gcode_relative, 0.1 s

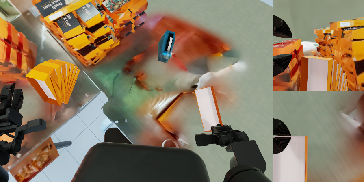R 136 -413 121, 13 -20 -97, 98 15 10, 2. L 321 495 362, 94 20 -29, -31 7 -95, 37. Camera 150 1 973, 24 -1 -97, -2 -100 0

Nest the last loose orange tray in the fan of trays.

T1 G91 G1 X8.7 Y11.7 Z-1.2 A-1.3 B-0.6 C2.7 S0.0
T2 G91 G1 X0.0 Y0.0 Z0.0 A0.0 B0.0 C0.0 S37.6
